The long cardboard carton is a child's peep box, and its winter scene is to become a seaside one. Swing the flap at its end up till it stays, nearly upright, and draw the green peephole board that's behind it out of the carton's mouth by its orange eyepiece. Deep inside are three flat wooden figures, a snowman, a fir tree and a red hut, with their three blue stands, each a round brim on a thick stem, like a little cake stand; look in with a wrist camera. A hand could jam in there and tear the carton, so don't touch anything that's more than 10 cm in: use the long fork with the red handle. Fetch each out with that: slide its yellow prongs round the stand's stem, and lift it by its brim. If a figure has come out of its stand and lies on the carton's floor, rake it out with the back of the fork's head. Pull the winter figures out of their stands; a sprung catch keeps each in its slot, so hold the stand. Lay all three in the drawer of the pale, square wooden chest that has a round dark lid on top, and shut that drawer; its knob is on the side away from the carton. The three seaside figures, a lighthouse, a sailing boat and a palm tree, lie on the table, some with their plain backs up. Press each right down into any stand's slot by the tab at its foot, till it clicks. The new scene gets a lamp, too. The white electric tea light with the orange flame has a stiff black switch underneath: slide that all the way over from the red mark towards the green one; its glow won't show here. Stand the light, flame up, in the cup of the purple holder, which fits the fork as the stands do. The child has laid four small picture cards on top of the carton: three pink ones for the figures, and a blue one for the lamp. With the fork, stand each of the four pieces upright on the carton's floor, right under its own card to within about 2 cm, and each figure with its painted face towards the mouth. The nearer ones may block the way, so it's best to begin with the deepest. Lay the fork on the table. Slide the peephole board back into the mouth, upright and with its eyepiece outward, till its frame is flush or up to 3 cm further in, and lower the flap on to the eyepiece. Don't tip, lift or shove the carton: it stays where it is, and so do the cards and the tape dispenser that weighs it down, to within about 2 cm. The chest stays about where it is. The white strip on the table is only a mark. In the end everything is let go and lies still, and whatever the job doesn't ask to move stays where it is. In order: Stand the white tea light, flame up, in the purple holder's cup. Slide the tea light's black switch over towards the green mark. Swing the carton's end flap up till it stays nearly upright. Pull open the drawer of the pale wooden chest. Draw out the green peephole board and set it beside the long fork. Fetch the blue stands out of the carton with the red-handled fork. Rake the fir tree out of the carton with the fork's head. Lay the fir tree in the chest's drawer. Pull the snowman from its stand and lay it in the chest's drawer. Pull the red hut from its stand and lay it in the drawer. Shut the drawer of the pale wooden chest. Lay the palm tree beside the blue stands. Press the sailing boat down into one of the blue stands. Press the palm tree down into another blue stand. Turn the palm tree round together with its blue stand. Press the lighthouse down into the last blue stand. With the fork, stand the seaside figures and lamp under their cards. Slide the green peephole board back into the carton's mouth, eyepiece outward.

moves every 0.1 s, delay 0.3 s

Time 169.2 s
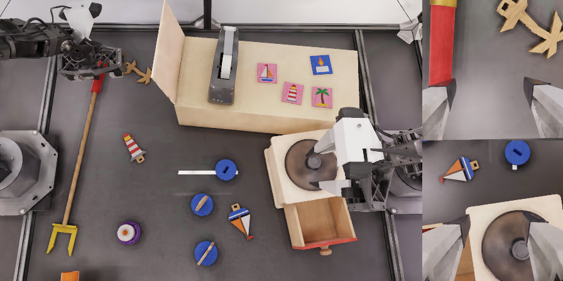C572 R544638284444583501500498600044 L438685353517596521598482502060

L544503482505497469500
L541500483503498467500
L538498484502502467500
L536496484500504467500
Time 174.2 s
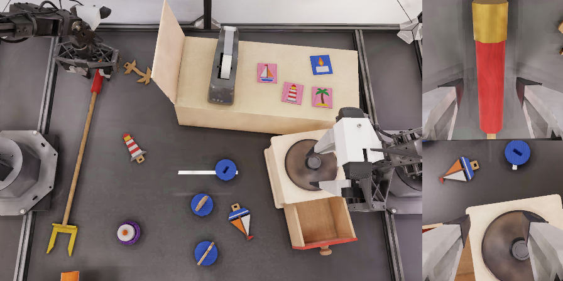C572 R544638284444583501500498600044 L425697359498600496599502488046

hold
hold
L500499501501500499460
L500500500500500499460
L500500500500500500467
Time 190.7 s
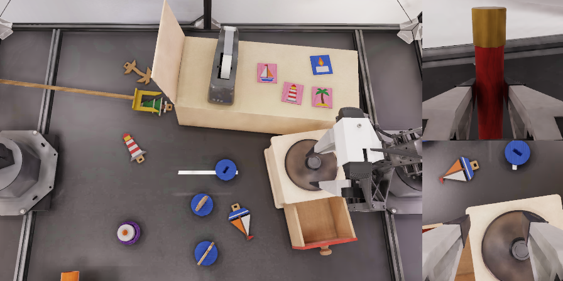C572 R544638284444583501500498600044 L353684350486599500510502599022

L495500500
hold
hold
hold
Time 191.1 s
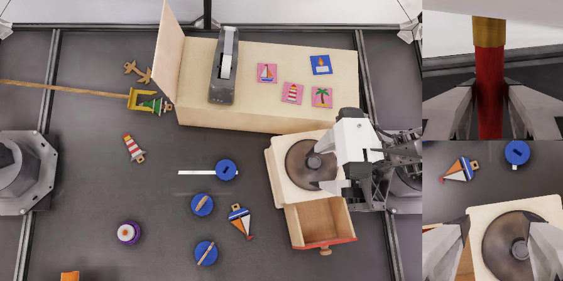C572 R544638284444583501500498600045 L351684350486599500510501599022

hold
L504500507499508500490
L508500514499516500490
L512498518500522500490
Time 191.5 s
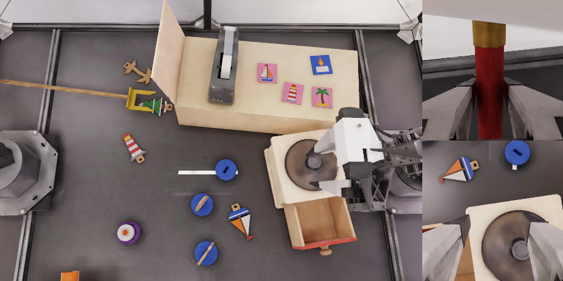C572 R544638284444583501500498600045 L350683350486599500511501599022

L516497518500523499490
L518495516500522499490
L520495513500522499490
L524496510500523499490
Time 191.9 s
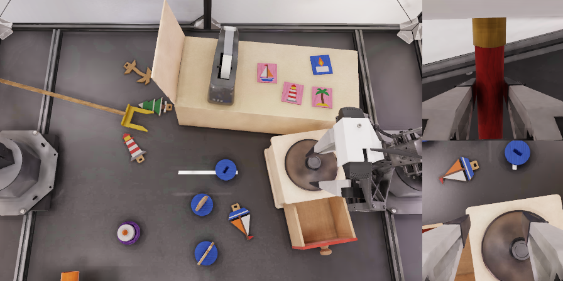C572 R544638284444583501500498600045 L352683354486599502529502596022

L527496509501523499490
L531496506501523500490
L532496504501523500490
L537500500500523500490
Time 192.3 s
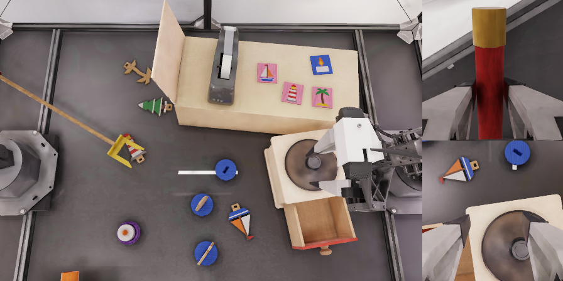C572 R544638284444583501500498600045 L357682358488599504551503586022

L539503497499522499490
L543505495499523499490
L543506495500523499490
L531505495500515500490
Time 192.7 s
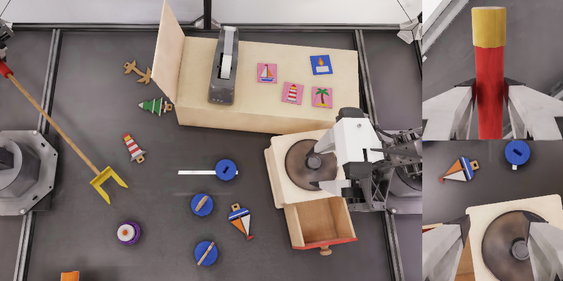C572 R544638284444583501500498600045 L369681361491599508575502567022

L531506495500514500490
L534507494500516500490
L532507495500515500490
L535509493499515500490
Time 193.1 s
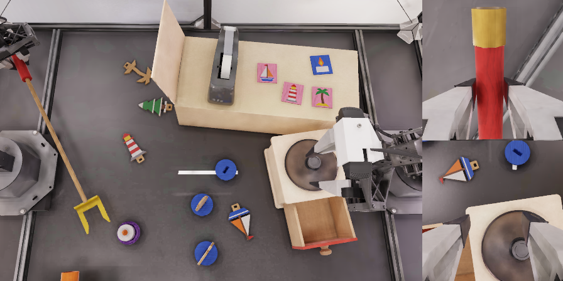C572 R544638284444583501500498600045 L381683360493599509588502548022

L536511493498516500490
L536511493498516500490
L537510493499516500490
L540508495499516500490
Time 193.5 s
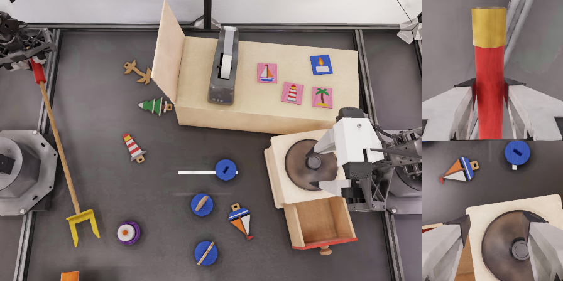C572 R544638284444583501500498600045 L392684360495599511595501532022

L539507497500515500490
L541505499500516500490
L542504499500516499490
L541503499500515499490
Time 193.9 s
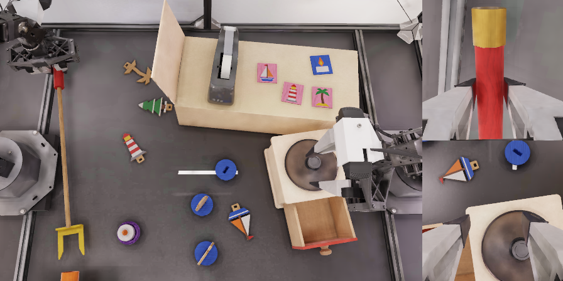C572 R544638284444583501500498600045 L404688358497599509599502514022

L529502498500510499490
L522506501500508500490
L519509504500506500490
L518511504499507500490
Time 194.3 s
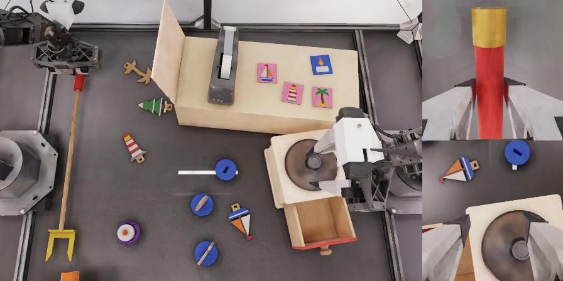C572 R544638284444583501500498600045 L417689358499600509600502497022

L514507502500505500490
L509507502500503499490
L506507503
L504508503
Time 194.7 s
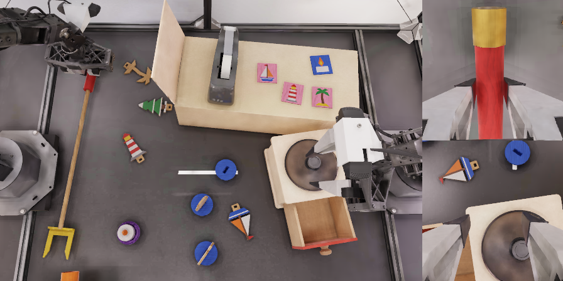C572 R544638284444583501500498600045 L422692359499600508599502490022

L503506503
L502506502
L502507502
L502507502
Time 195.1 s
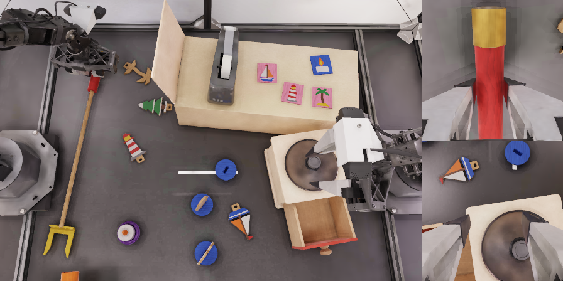C572 R544638284444583501500498600045 L424695360499600508599502488022

L501504501
hold
hold
hold
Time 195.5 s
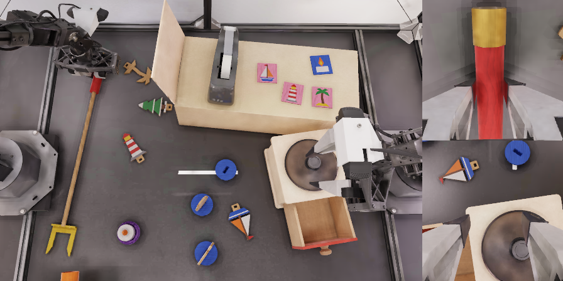C572 R544638284444583501500498600045 L424698360499600508599502488022

hold
hold
hold
hold
hold
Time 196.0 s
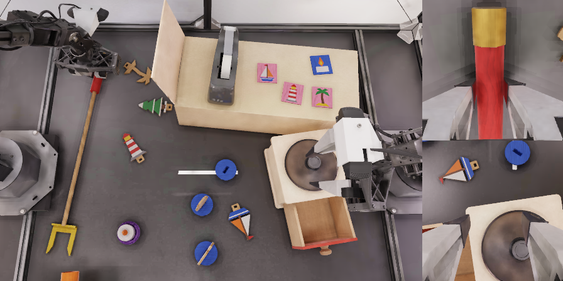C572 R544638284444583501500498600045 L425698361500600508599501488022

L500500500499500500523
L499500500499500500523
L499500500499500500519
hold
hold
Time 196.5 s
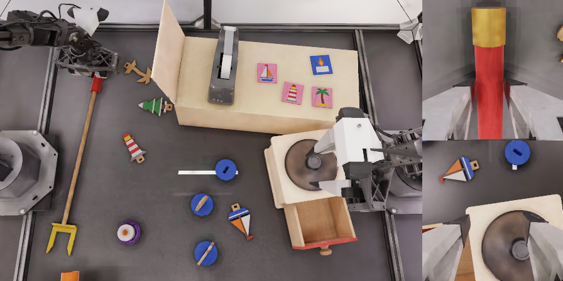C572 R544638284444583501500498600045 L425698361500600508599501487032

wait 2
L499484491
L499467482500498500500
L510462478499488498500
L520469474496478496500
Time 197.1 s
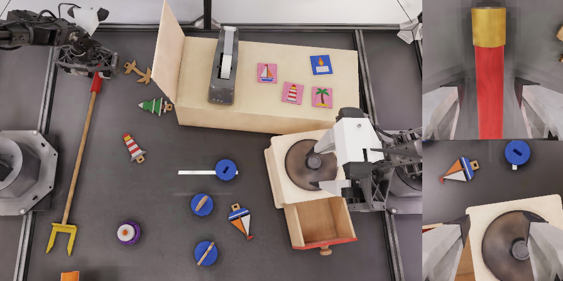C572 R544638284444583501500498600045 L425698361500600508599501487043

L528482477494471494500
L534488482495468493500
L536493485494467492500
L537495485494468493500
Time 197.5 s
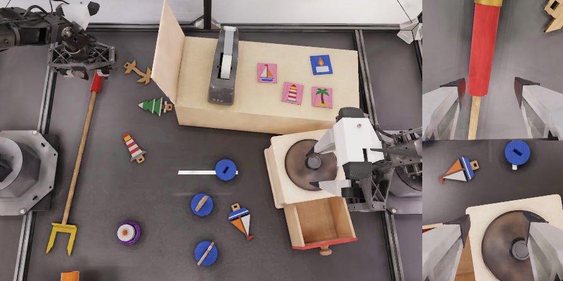C572 R544638284444583501500498600045 L428687354501600504600499507043

L536496485493467493500
L536497484493467493500
L537496485493467493500
L537496485492467493500
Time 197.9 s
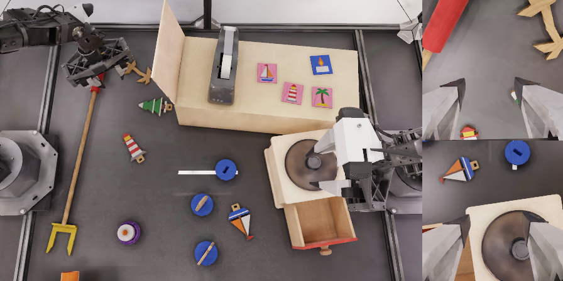C572 R544638284444583501500498600045 L439684349508600500587493548043

L537496485492467493500
L536495485492467493500
L536495485491468493500
L536495486491468493500
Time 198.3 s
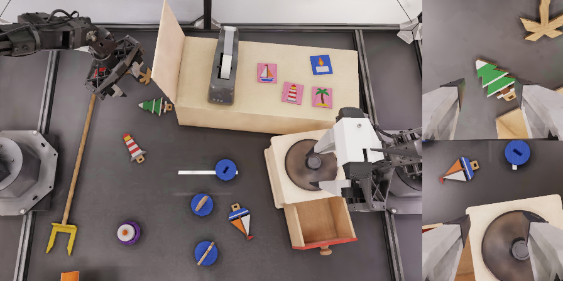C572 R544638284444583501500498600045 L452683344517599497558493581043

L533513488493476495500
L531531490496484496500
L520526493498492498500
L510512495499497499500
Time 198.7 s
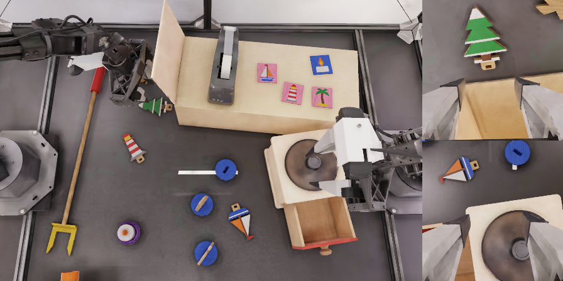C572 R544638284444583501500498600045 L463682340526597496520499598043

L503503497
L502501497
L501500497
L501500497
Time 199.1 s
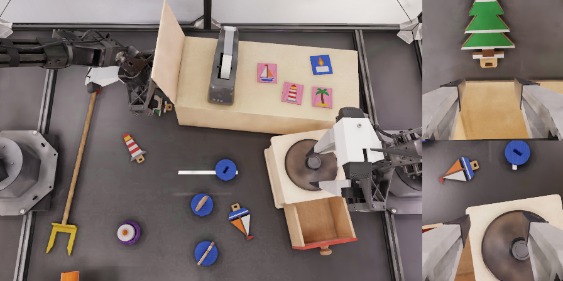C572 R544638284444583501500498600045 L470689338528596497511500599043

L502499498
L501500497
L501500497
L501500497
L501500497
L501500497
L501499498
L501500498
hold
hold
L501499498
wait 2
L504506499500499500500
L507513499
L508515499500499500500
L507514499
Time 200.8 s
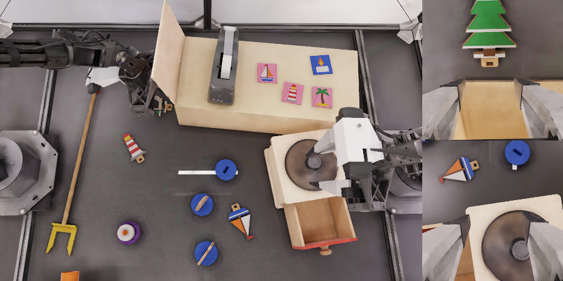C572 R544638284444583501500498600045 L470690338529596496510501599043

L505509500
L503508500
L502507500
L501508500
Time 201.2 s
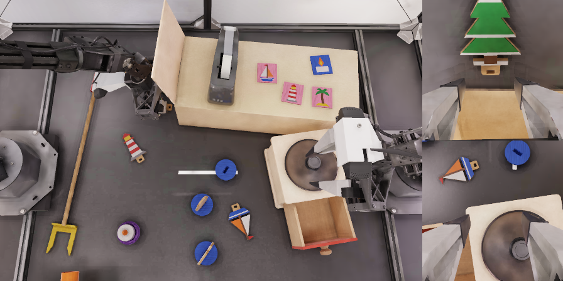C572 R544638284444583501500498600045 L472694337528596497509501600043

L500508500
L500508499
L499510498
L498507498
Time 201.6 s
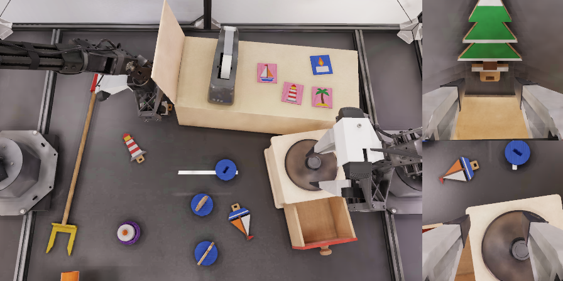C572 R544638284444583501500498600045 L473697338529596497508501600043

L498504498
L497503498499500501460
L497503498499500501460
L497503498500500501470
